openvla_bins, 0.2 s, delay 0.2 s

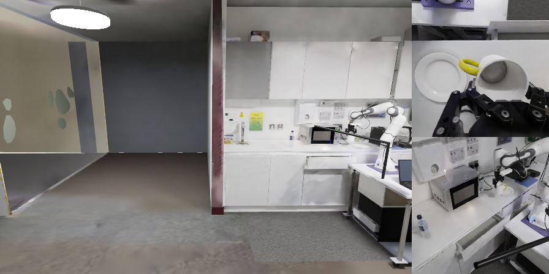R 1900 -10 3017, -2 100 5, -100 -2 -2, 82. Camera 789, 0 -98 -21

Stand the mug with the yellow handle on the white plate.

127 128 128 129 128 128 123
